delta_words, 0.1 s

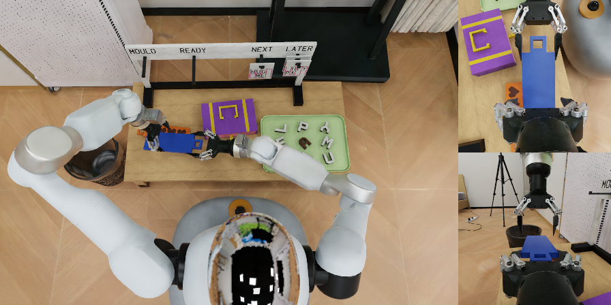R -162 1202 407, -95 26 17, 18 0 98, 78. L -254 1204 423, 26 96 -5, -18 0 -98, 95. Camera 1584, -1 96 29, 100 1 0

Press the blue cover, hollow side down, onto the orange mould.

R right 0 close 13 L right 2 down 10 away 1 tipaway 0 open 1
